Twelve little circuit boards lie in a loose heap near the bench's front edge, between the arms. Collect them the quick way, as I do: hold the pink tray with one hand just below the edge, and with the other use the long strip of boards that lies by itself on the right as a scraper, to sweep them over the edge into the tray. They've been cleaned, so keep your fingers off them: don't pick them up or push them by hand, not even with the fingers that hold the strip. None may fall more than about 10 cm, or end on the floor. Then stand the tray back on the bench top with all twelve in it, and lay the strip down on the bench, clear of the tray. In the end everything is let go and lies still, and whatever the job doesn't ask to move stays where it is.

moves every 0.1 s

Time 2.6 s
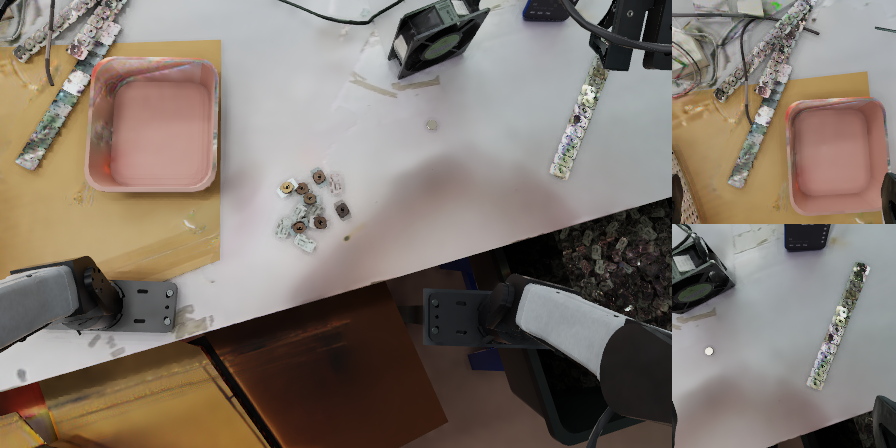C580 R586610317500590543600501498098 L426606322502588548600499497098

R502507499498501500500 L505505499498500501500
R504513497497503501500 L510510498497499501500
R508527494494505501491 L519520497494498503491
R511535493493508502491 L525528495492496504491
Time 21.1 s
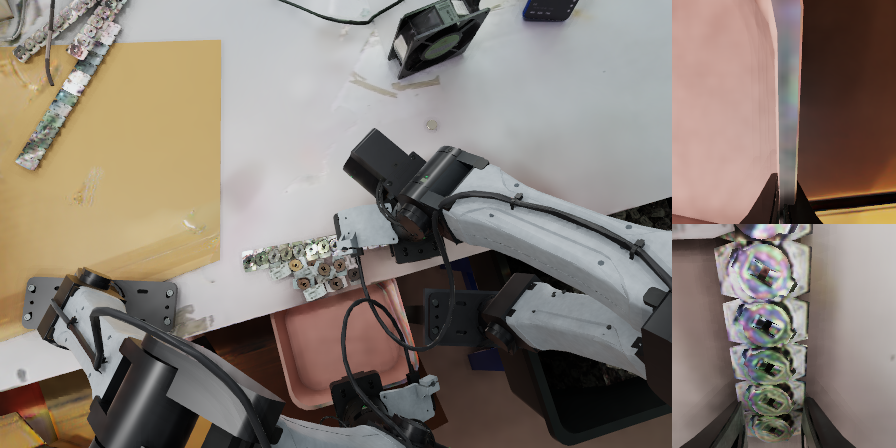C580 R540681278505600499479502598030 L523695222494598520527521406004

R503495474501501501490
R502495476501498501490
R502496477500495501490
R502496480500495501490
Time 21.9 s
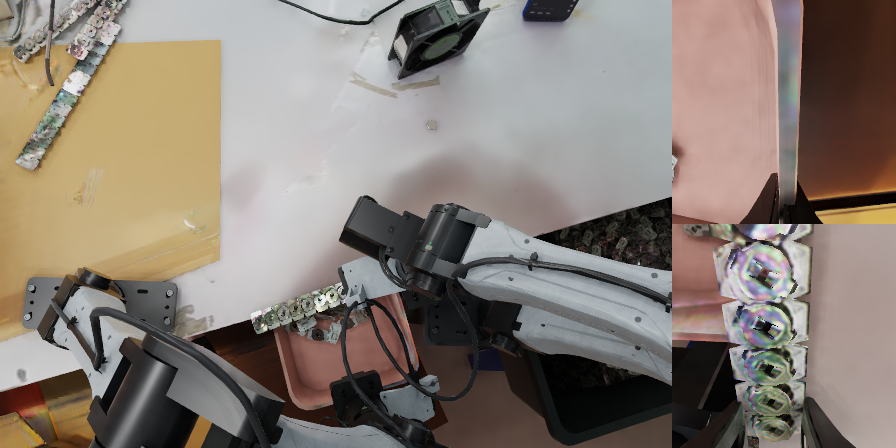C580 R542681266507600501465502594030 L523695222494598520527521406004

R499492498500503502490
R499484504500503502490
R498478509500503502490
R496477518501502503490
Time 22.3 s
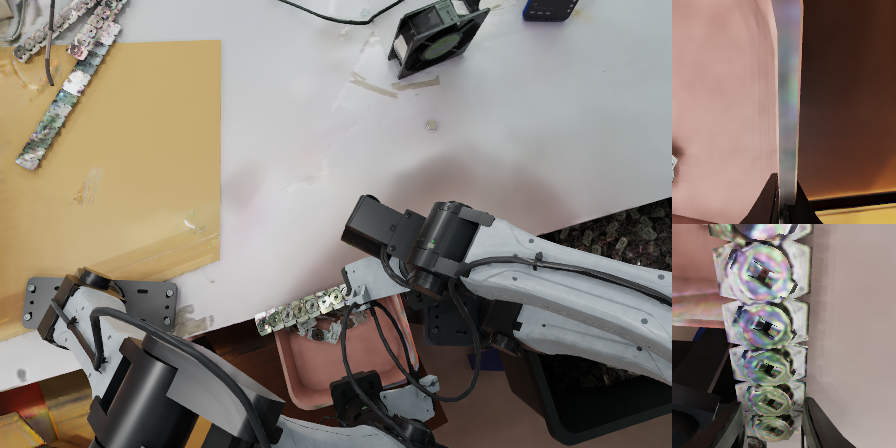C580 R543679266510600500465504594030 L523695222494598520527521406004

R494479522501502504490
R495483522502501504490
R495487519501500504490
R495488516501500504490
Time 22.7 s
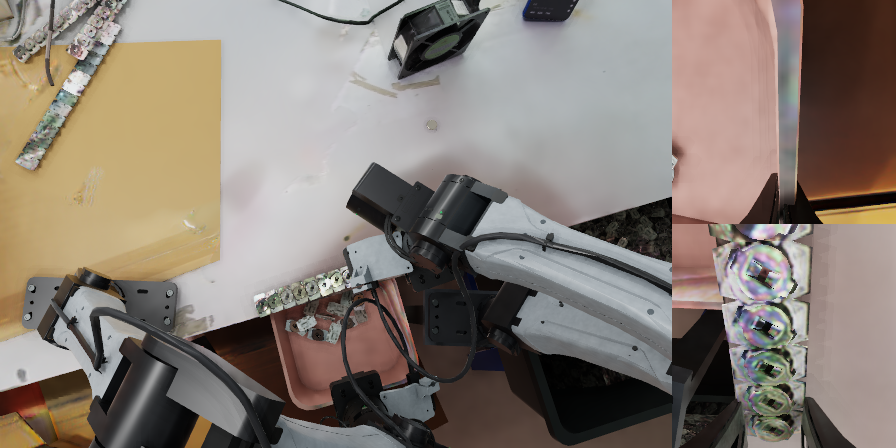C580 R543676271509600500467504594030 L523695222494598520527521406004

R494489514501500504490
R493489513502500504490
R492490514502500504490
R493490515502501504490
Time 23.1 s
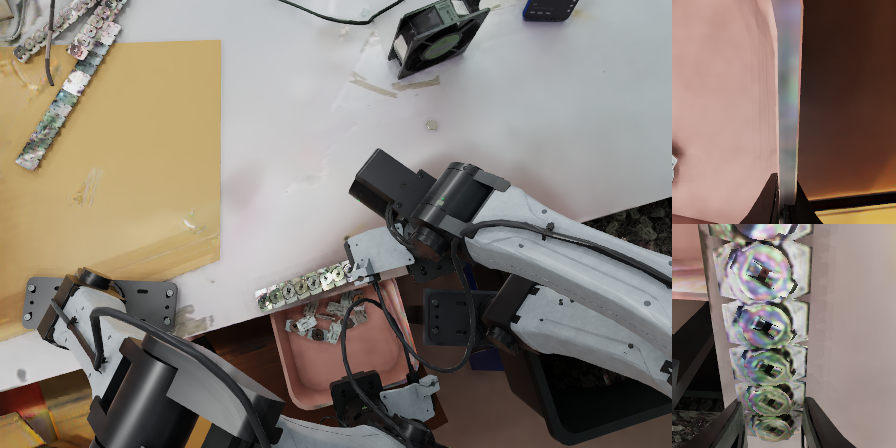C580 R543676274509600499465504594030 L523695222494598520527521406004

R493490515502502504490
R493490513502502504490
R492490510502501504490
R492491508502501504490
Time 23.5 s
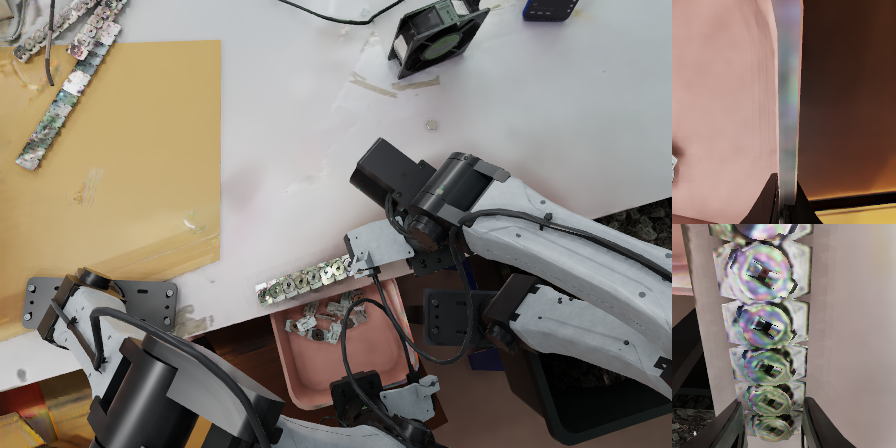C580 R543675275510600499465504594030 L523695222494598520527521406004

R493491507502502504490
R493491507502502504490
R493491507502502504490
R494493506502502504490
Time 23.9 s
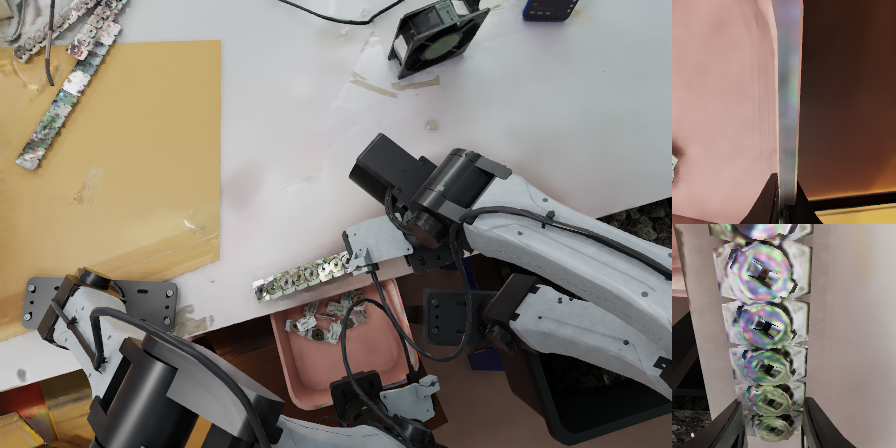C580 R542674277508600500465503594030 L523695222494598520527521406004

R496495503501502503490
R498497501
R498498500
R498499500
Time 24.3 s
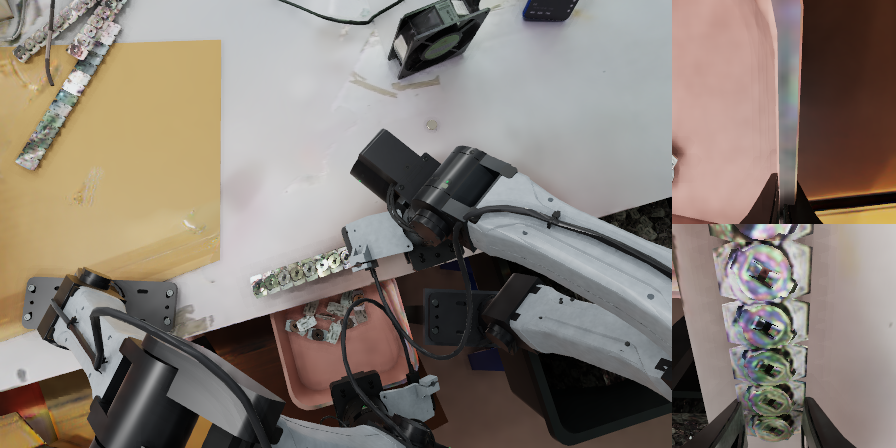C580 R542673277507600501466502594030 L523695222494598520527521406004

hold
hold
hold
R506500502500502501490 L500499496
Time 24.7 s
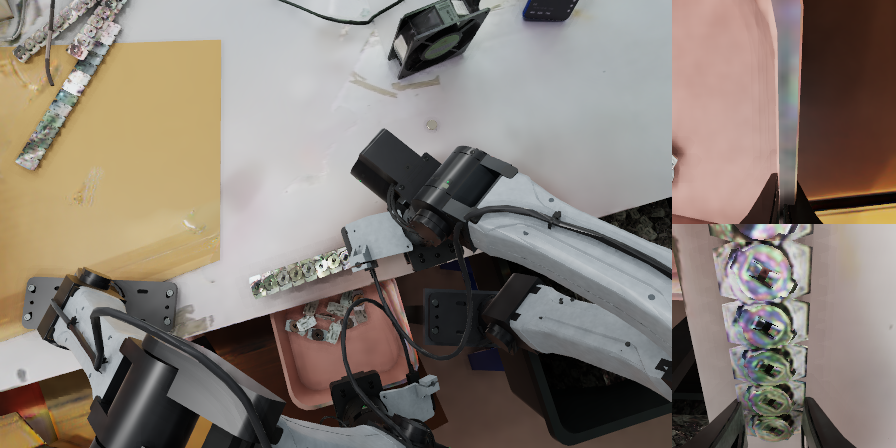C580 R542673277506600500467502594030 L523695222494598520527521406004

R513500505500503501490 L501499492
R526501508500505500490 L501498483
R537503508499506498490 L500498476
R539506504498504497490 L498498474
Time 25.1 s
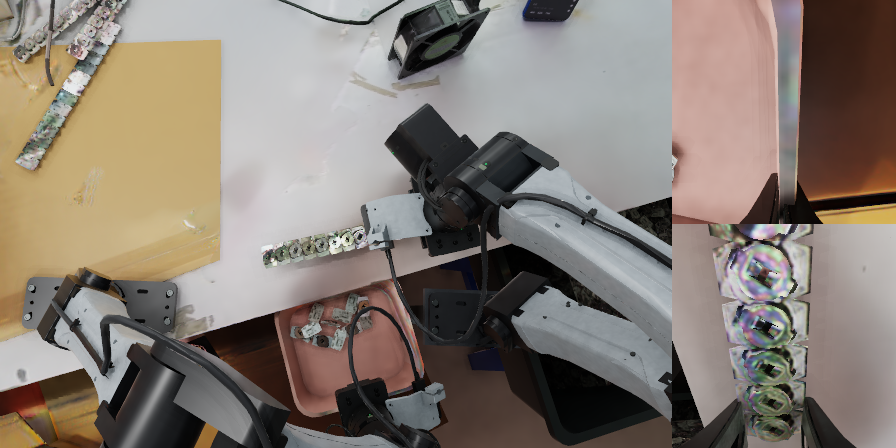C580 R549672282503600502478499597030 L525694218495598520527520406004

R541507503497503497490 L496494475
R542507504497502497490 L495489479
R542507504497502497490 L495486482501497501497
R542507504497502497490 L495477486
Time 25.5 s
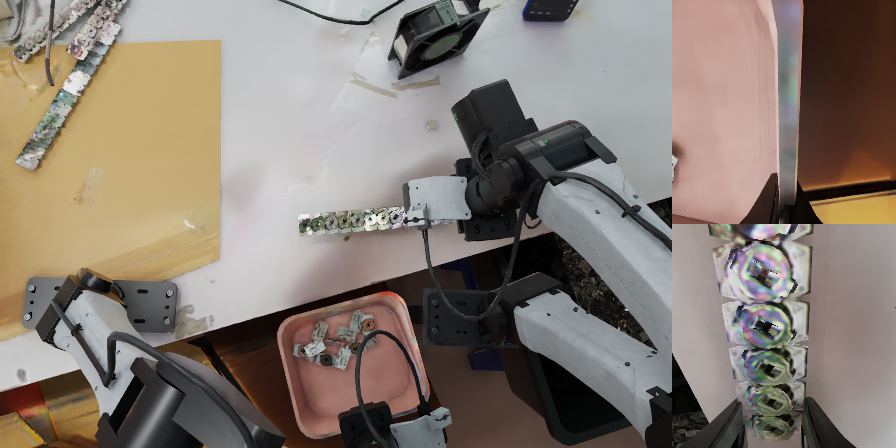C580 R562672286504600501489499599030 L526691212496598520527520406004

R543507504497501497490 L493470490
R541507505498501498490 L492467494501498503497
R541507506498501498490 L491461498
R541507509498501498490 L491455499
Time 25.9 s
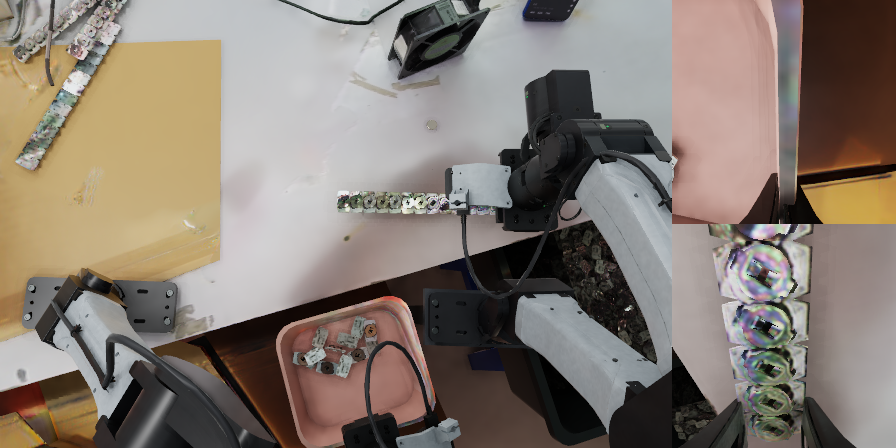C580 R575672289504600500500500600030 L526684211494597521528522407004

R539506510498501498490 L491452499
R539504514499501498490 L490452509
R540503517500501498490 L490454518
R535503514500500498490 L489462520
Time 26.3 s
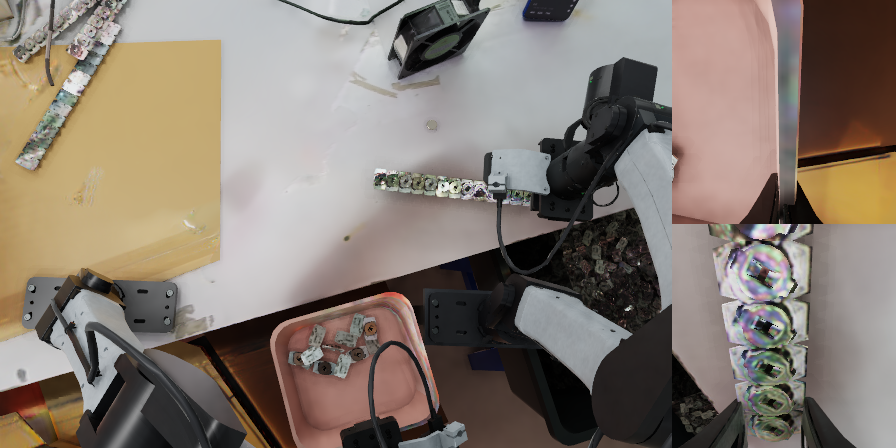C580 R588673293504600498508502600030 L525674212494598521528522407004

R529503511500499498490 L487474531
R523503508499498498490 L486485539
R522503507499499499490 L485490542
R520504506498500499490 L492489542498502497497
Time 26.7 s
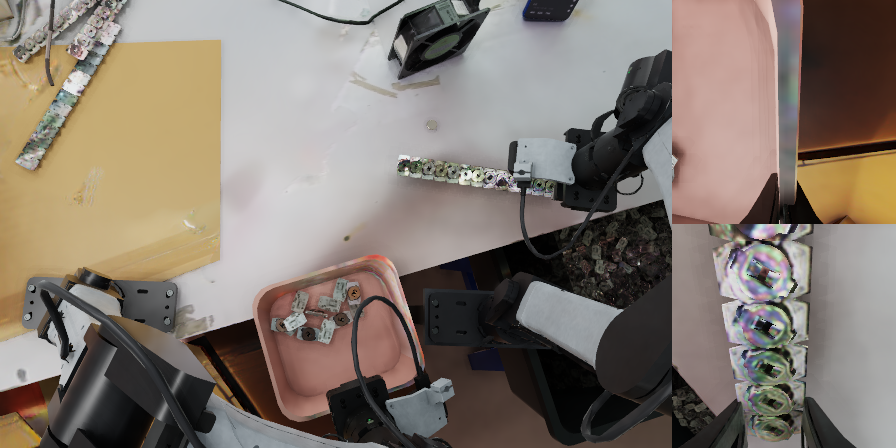C580 R596673296504600499511501599030 L519671225488597522529524408004

R519504505 L496488540498503494497
R517504505498499499490 L497489540498504494497
R517504504498499499490 L497490541499504494497
R516505504498500499490 L498491542499504494497
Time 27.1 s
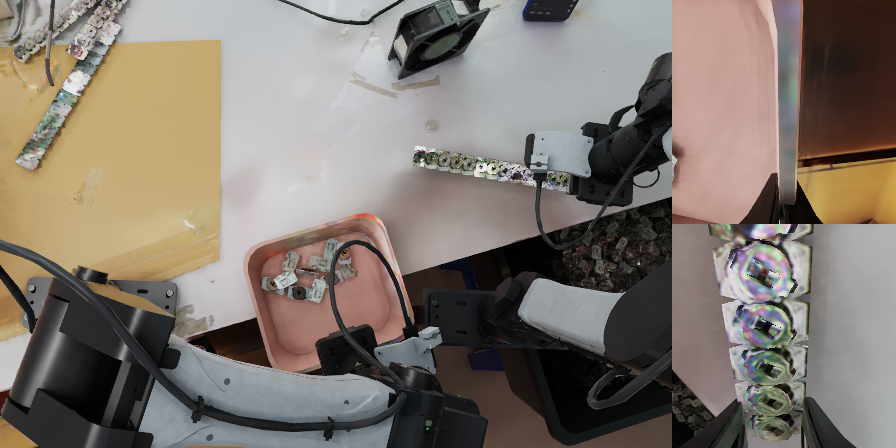C580 R601673298504600499514501599030 L516670239488597520530523407004

R516505503 L497492541499504494497
R512508502 L497492542500504494497
R509509501498499499490 L497492542500504494497
R506511501 L497492541500504494497
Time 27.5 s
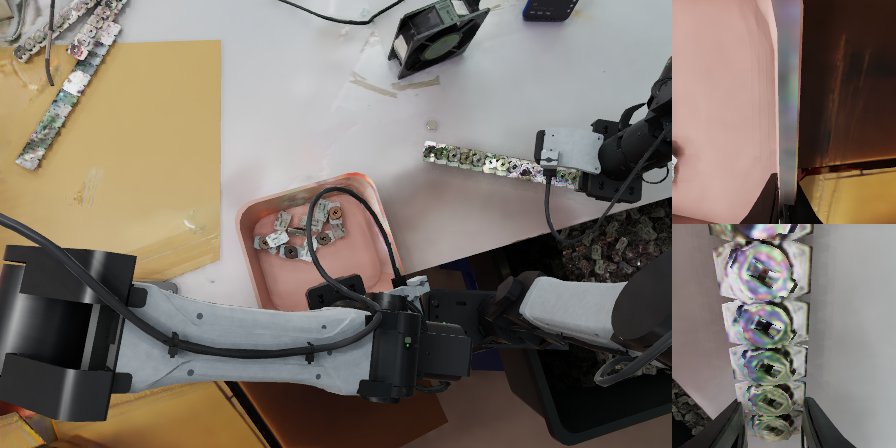C580 R604674299504600499515500599030 L513670253489597519530522407004

R504512500 L498496537500504495497
R503512498 L499498531501504495497
R502512497 L500501525501504495497
R501513495 L501500520501504494497
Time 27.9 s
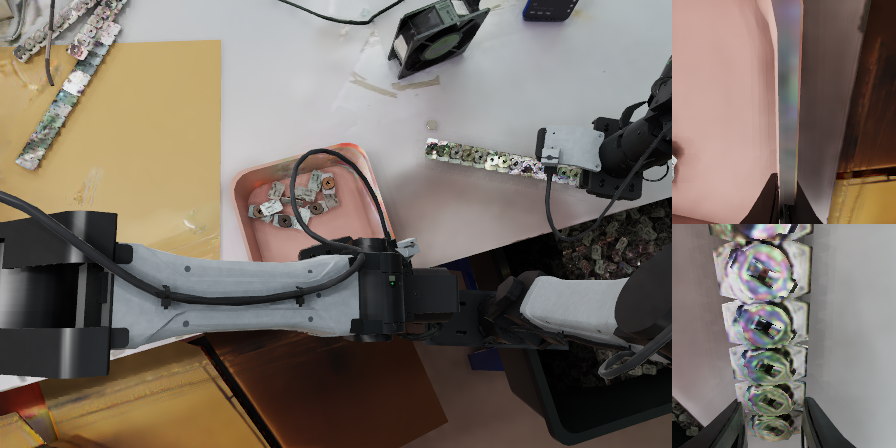C580 R605675301505600501515499599030 L510672263488598518529521407004

R500515494497499500490 L502500515501504494497
R499516492496499500490 L504500511501503493497
R498515492496499500490 L505500508501503493497
R498514492496499500490 L505501508501502494497
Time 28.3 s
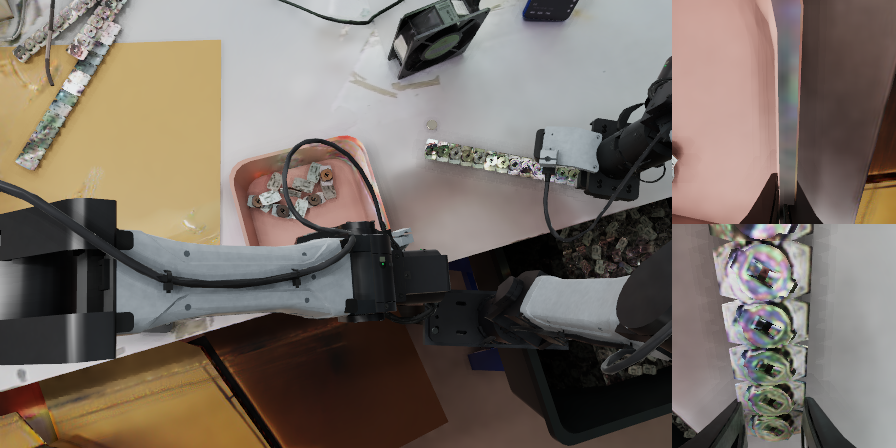C580 R606677301506600501515498599030 L510674267489598519528521406004

R498514492496499500490 L505500508502501494497
R498513492496499501490 L505499506501501494497
R498513492495499501490 L503501503501501495497
R498513492496499501490 L503502502500501495497
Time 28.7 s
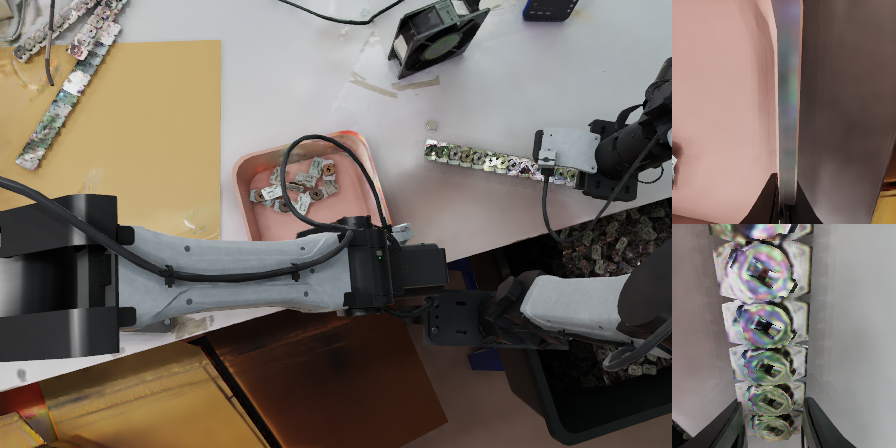C580 R606678301506600501515498599030 L510675268490597520528522406004

R498512492496499501490 L502502501500501496497
R498511492496498500490 L502501500500501496497
R497511492496498500490 L501501500500501497497
R497511491496498501490 L501500500499500497497
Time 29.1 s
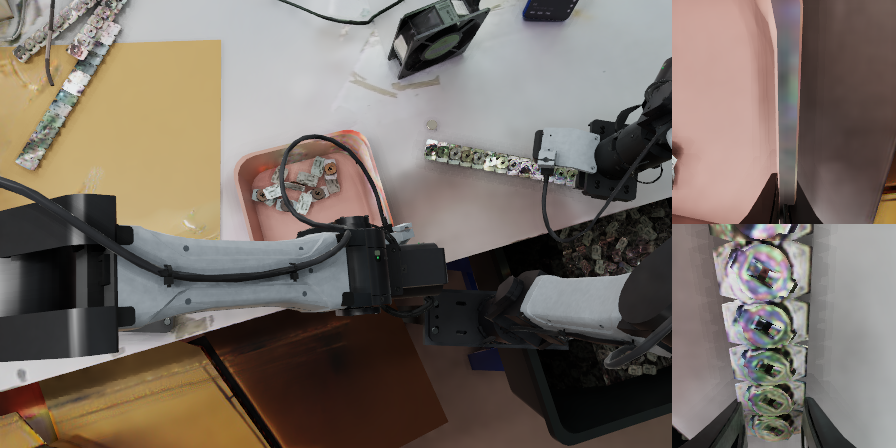C580 R606679301506600501515498599030 L511675269491598520528522406004

R497510491495498501490 L500500500499500497497
R498508493496499500490 L500500500499500497497
R499504496
R500502497
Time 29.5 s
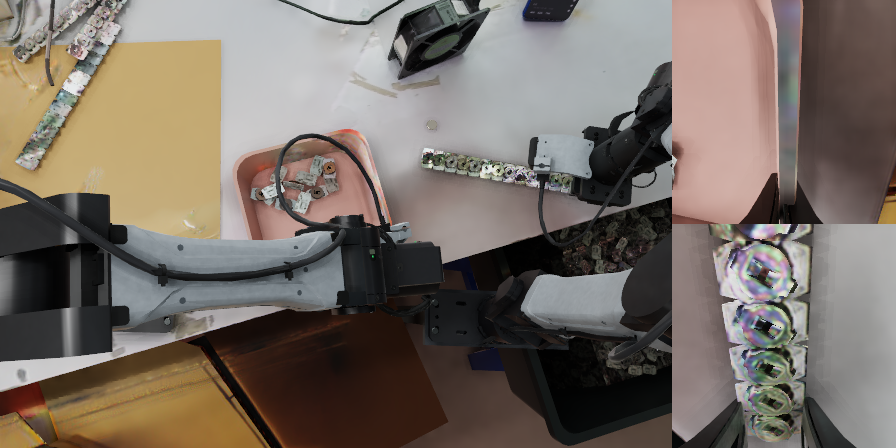C580 R605681299505600498514502599030 L510675269492598521527522406004

L502500498
L503500498
L503500498
L503500498
L502500498
L502500499
L502500499
L502500499
L502499499
L502499499
L502500499
hold
L502500499
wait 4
R499500500500500501519 L502500499500500499523
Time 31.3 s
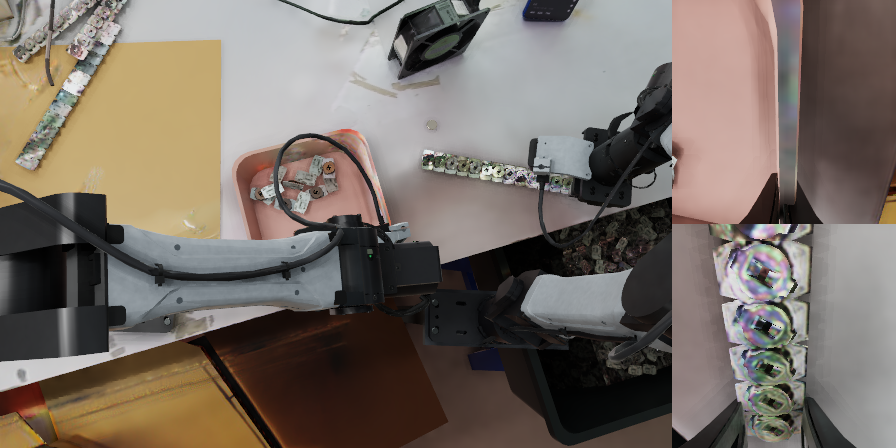C580 R605681298506600497514502599030 L510676269493598520527521406006

R499500500500500501519 L502499499500500499523
R499500500500500501517 L500499501501500500517
R499499501 L494499502502501503500
L493498503502501504500
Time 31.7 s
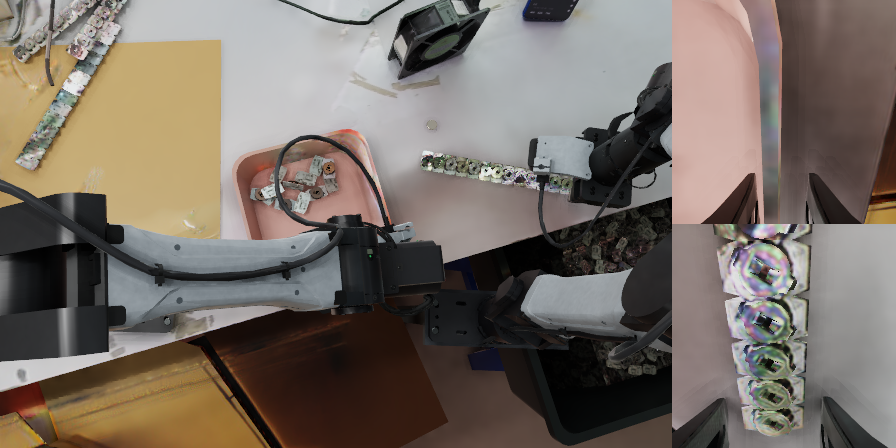C580 R605681298506600497514502599047 L512676268497598518529518406025

L493498503502501504500
L493498503502501503500
L495498503502501503500
R500487501 L498487500
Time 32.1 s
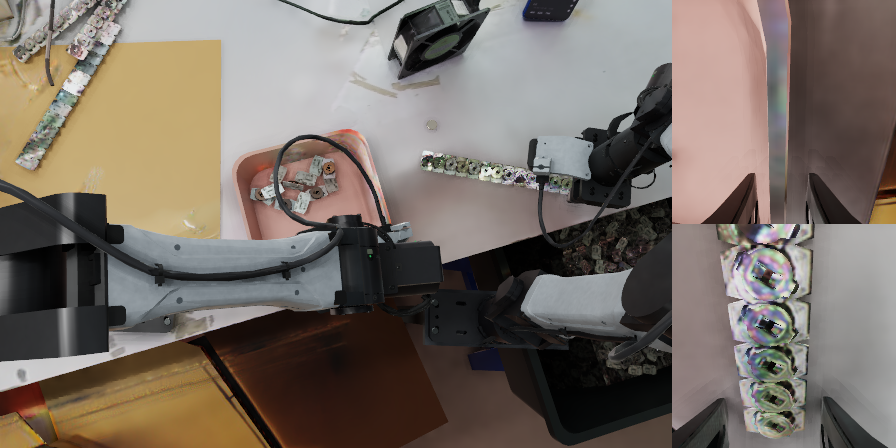C580 R605681298505600497514502599047 L511676268494598519529520406025

R499476501 L500476497
R499456502501500499515 L504456492501501500516
R498441502501500499515 L505442489501501499516
R496431499500500499533 L503433485500500499533
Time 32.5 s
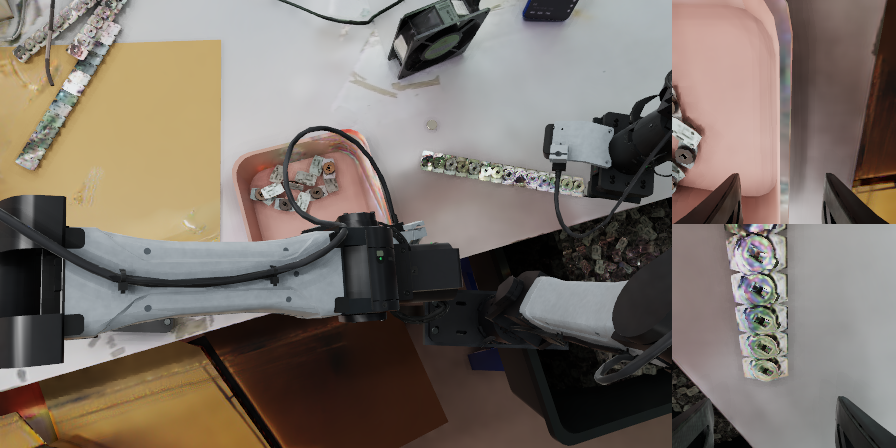C580 R606668301506600500514499599067 L513662267496598520528520406047

R492429495498500501526 L497431484500500501525
R490442490496500502524 L492443487500499504540
R489454488495500502511 L489456489500499505533
R490474487495500502506 L488476493500498506520
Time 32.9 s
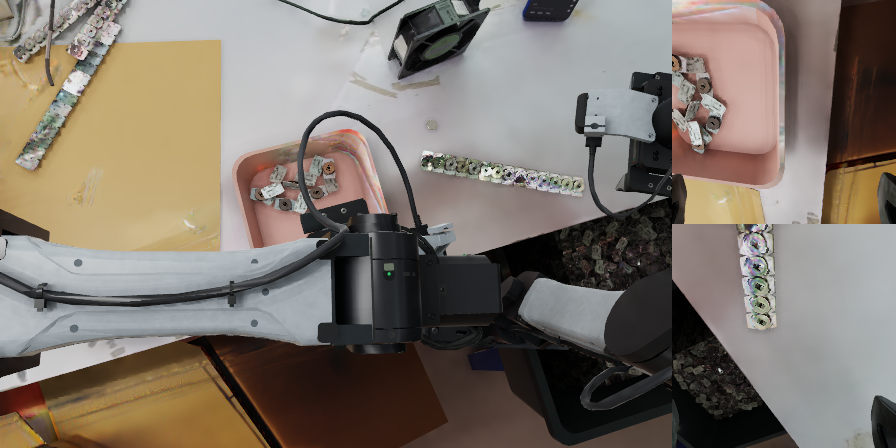C580 R605649302506600500514499599097 L515644263499598520528520406096

R492487489496500502500 L489491496500498506500
R495495492 L493500497500499505500
R498496496 L497502498500499503500
R499496499 L501502498
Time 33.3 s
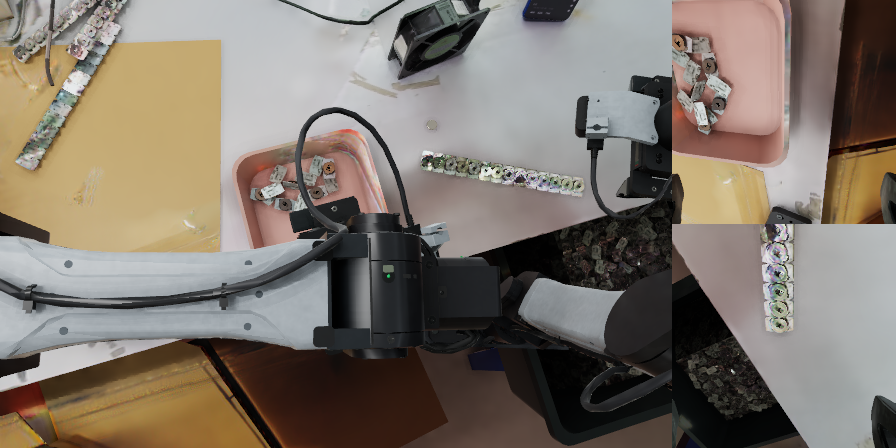C580 R604648299504600496514503599097 L512642263494598520528521406098

R500496501 L503502498
R500496501 L503502498
R501496501 L503503498
R500497501 L502504499
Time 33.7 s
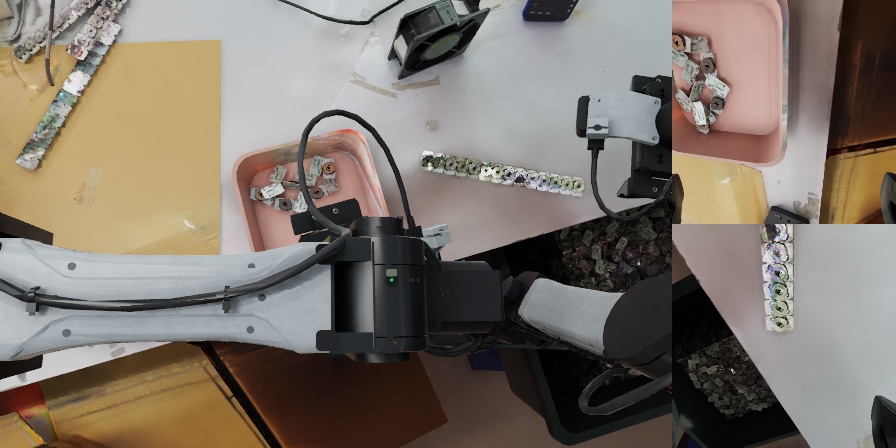C580 R604647299505600497514502599097 L512642262494598520528521406098

R500498501 L501503500
hold
hold
hold
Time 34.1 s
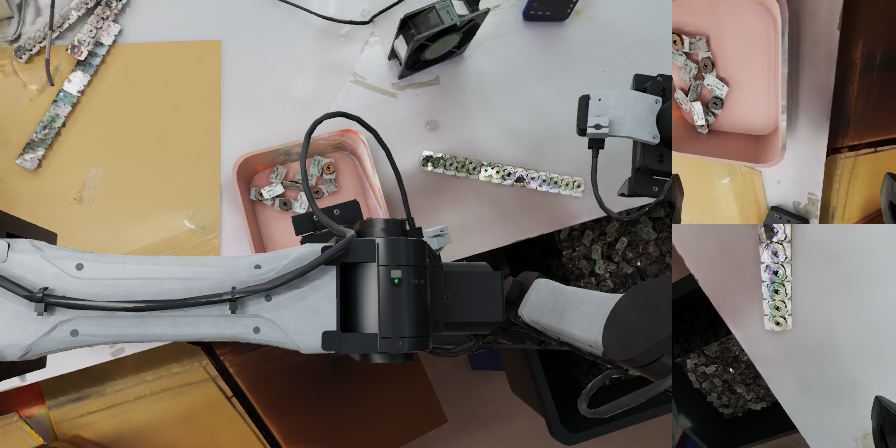C580 R604647299505600497514502599097 L512642262493598520528521406098

hold
hold
hold
hold
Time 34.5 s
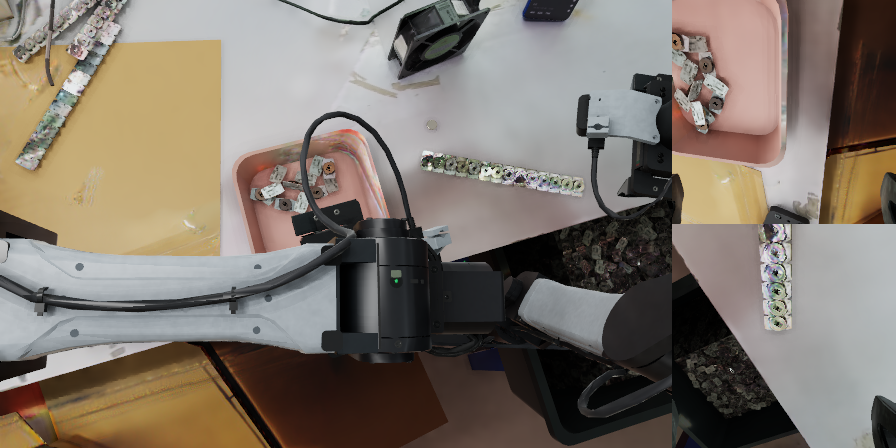C580 R604647299505600497514502599097 L512642262493598520528521406098

hold
hold
hold
hold
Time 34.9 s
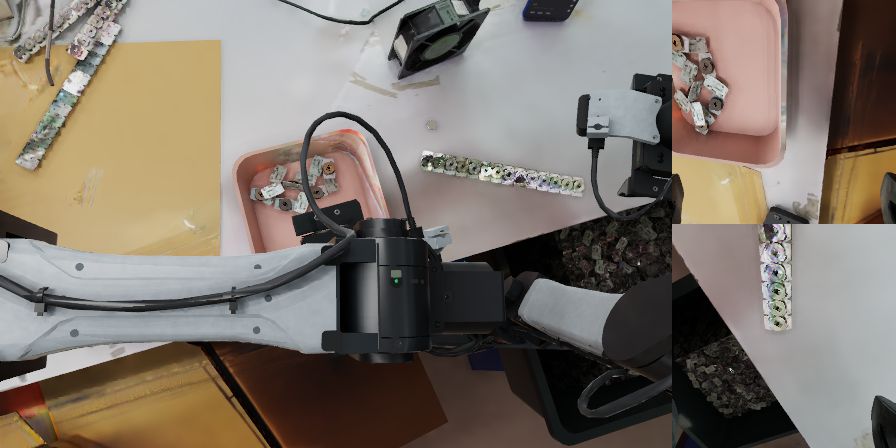C580 R604647299505600497514502599097 L513642262494598520528521406098

hold
hold
hold
hold
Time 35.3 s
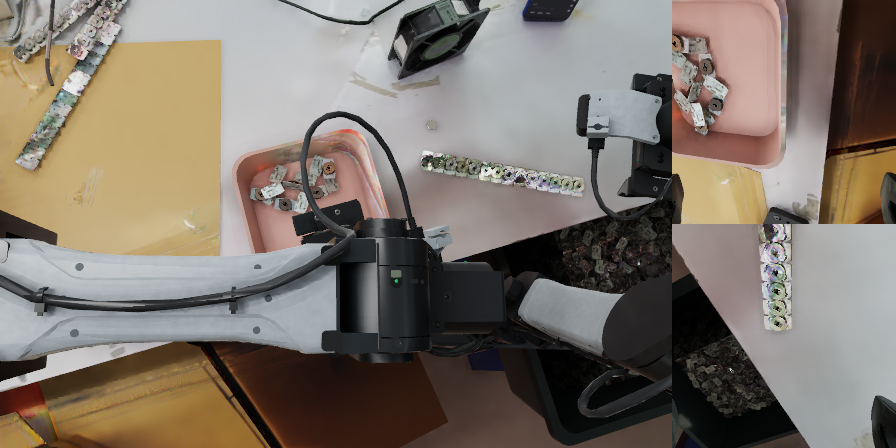C580 R604647299505600497514502599097 L513642262494598520528521406098

done
